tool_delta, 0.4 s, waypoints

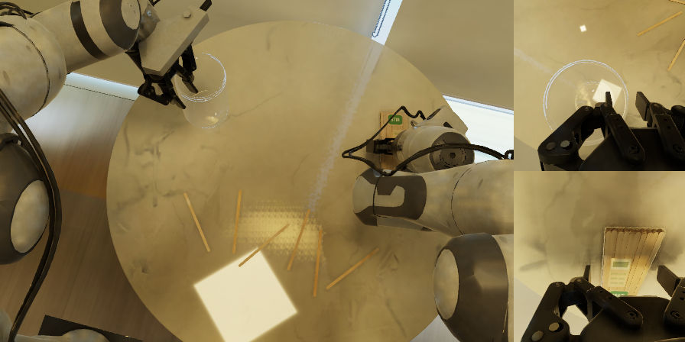R 304 1089 421, 1 92 40, -100 0 2, 87. L -140 954 473, 38 89 -26, -56 0 -83, 37. Camera 1099, 0 95 32, 100 0 0

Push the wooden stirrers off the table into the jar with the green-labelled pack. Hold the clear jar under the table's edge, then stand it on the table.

R500500500500500499501 L501502496500500500501
